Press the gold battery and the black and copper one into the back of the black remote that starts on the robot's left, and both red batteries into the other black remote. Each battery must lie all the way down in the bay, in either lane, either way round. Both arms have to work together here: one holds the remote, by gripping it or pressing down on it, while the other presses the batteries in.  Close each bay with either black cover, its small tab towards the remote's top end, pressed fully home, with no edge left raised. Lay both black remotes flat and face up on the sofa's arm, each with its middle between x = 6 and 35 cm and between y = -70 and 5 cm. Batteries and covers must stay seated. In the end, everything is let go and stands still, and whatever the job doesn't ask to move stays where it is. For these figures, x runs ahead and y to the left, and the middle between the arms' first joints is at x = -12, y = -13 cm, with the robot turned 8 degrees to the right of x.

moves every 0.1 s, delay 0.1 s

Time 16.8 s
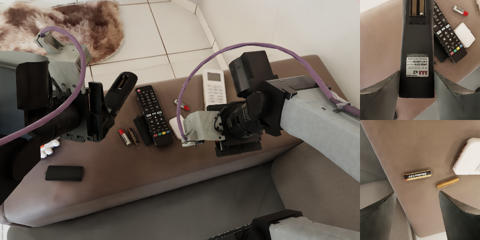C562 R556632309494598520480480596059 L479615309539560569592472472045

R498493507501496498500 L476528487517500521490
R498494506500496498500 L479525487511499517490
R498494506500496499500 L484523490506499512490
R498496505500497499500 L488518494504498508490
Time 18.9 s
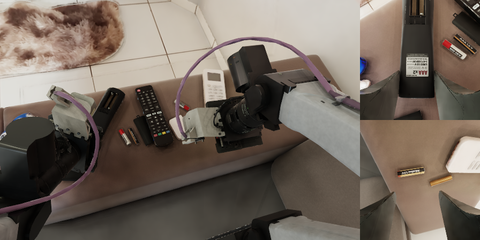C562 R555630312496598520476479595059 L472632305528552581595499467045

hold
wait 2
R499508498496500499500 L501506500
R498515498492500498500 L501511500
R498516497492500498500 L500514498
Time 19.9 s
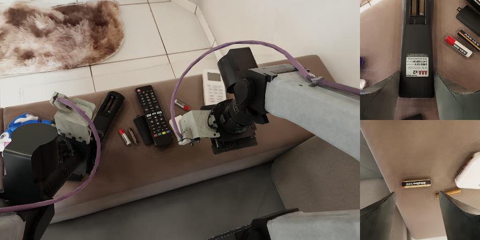C562 R555636311499600509475491596059 L472636305528551581595500468045

R499506500497501500500 L501505499
R500506500497501500500 L501505499
R500507499497501499500 L500505499
R500509499496501499500 L500506499
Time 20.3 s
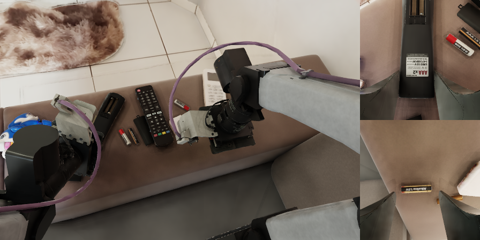C562 R555638312500600505475495597059 L472638305528551581595500467045

R500507499497501499500 L500505499
R500503500 L500505498
L500505498
L500505497
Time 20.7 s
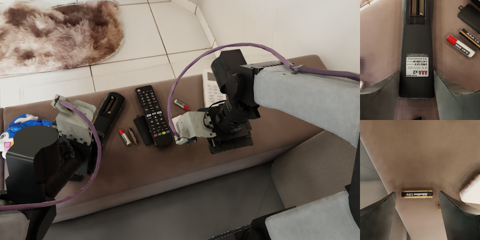C562 R555640311501600502474498597059 L472638305528551582595500467045

L500505497
L500505497
L500504497
L500504497
L500504498
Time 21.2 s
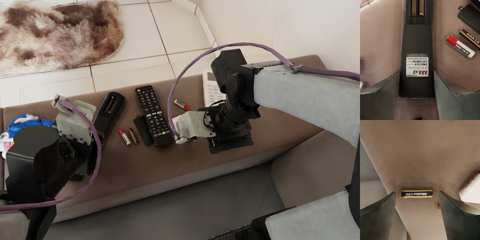C562 R555640312501600502475498597059 L472638305528550582595501467045

L500504497
R500501499500501500471 L500504498
R500501499500500500471 L500504498
R500501499500500500484 L500504498
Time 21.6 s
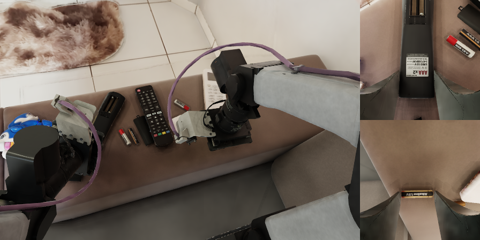C562 R555640311501600502476498597045 L472638305528550582595501467045

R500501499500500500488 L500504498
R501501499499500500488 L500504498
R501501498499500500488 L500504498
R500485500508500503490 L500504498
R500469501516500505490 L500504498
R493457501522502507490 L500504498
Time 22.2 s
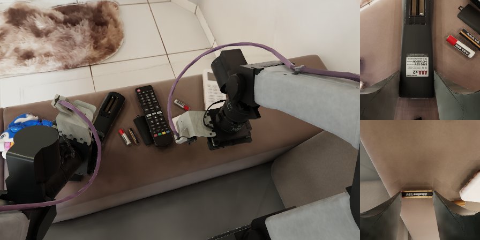C562 R554638311500600505476495597043 L472638305528550582595501467045

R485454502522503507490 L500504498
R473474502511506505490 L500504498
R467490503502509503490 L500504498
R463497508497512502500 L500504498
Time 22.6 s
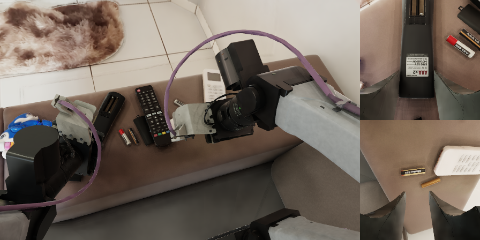C562 R548626313493597525477474594031 L472638305528550582595501467045

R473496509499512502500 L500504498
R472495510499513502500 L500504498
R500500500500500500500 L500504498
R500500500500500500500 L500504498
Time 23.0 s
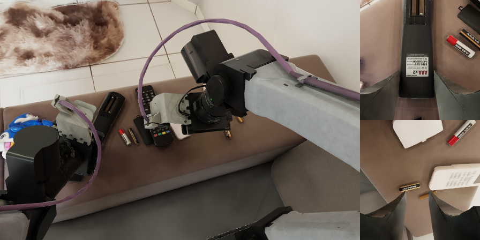C562 R538627314495597522484477596030 L472638305528550582595501467045

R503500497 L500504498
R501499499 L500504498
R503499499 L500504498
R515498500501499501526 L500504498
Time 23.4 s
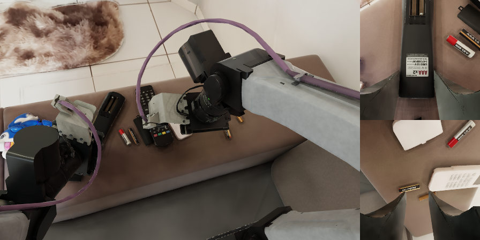C562 R538627315495597522484478596030 L472638305528550582595501467045

R524497501502498501526 L500504498
R529496500503496501514 L500504498
R524496499503495501500 L500504498
R515498499502495502500 L500504498
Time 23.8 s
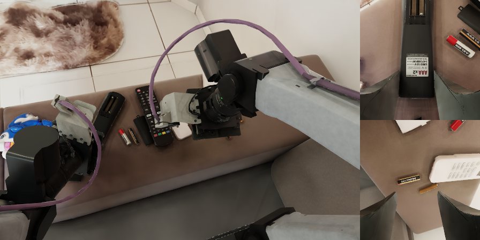C562 R544626315496597524484476596056 L472638305528550582595501467045

R510503498499495502500 L500504498
R508507498497496501500 L500504498
R508508497497496501500 L500504498
R508510496496496501500 L500504498
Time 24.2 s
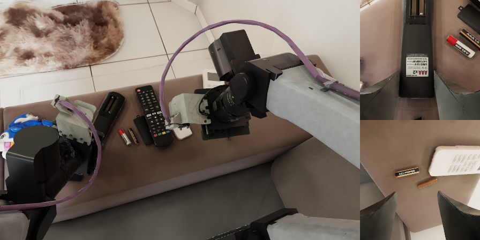C562 R548626316496597524482476595056 L472638305528550582595501467045

R508512495495497501500 L500504498
R507513495494497500500 L500504498
R507513495494497500500 L500504498
R506510495496498501500 L500504498
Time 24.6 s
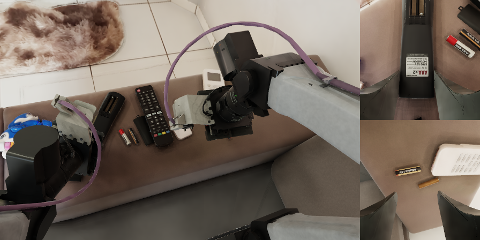C562 R550628316497598521480479596056 L472638305528550582595501467045

R504507495497498502500 L500504498
R502505494498498502500 L500504498
R501505494498499502500 L500504498
R501505494 L500504498
